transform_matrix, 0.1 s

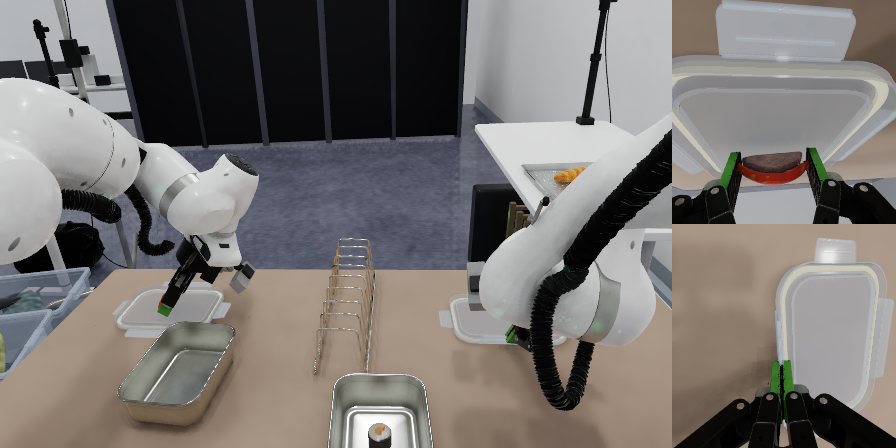R 525 -311 27, 43 11 -90, 90 -5 43, 3. L 656 351 23, -1 58 -82, -100 0 1, 62. Camera -138 -65 557, 90 7 -42, 5 -100 -5
right matrix: -0.002 0.903 0.429 0.525 0.992 -0.052 0.113 -0.311 0.125 0.426 -0.896 0.027; gripper: 0.003
left matrix: -0.002 -1.000 -0.008 0.656 -0.817 -0.003 0.577 0.351 -0.577 0.008 -0.817 0.023; gripper: 0.062

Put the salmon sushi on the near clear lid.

right matrix: -0.002 0.904 0.427 0.525 0.992 -0.052 0.114 -0.311 0.125 0.424 -0.897 0.027; gripper: 0.002
left matrix: -0.003 -1.000 -0.006 0.656 -0.817 -0.001 0.577 0.350 -0.577 0.007 -0.817 0.023; gripper: 0.028
